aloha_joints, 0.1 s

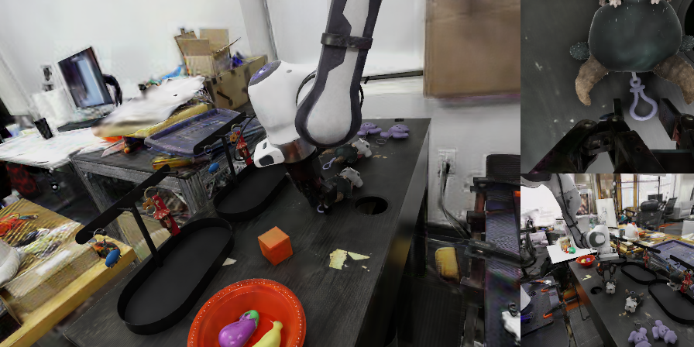R joints 7 33 -5 -126 -20 152 -47, 511 -5 15, -9 -21 -97, -92 39 0, 40. Camera 243 539 449, 54 -70 -46, -84 -50 -22
[0.125, 0.568, -0.085, -2.206, -0.348, 2.649, -0.814, 0.45]

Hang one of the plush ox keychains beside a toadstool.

[0.133, 0.561, -0.090, -2.216, -0.349, 2.652, -0.811, 0.46]
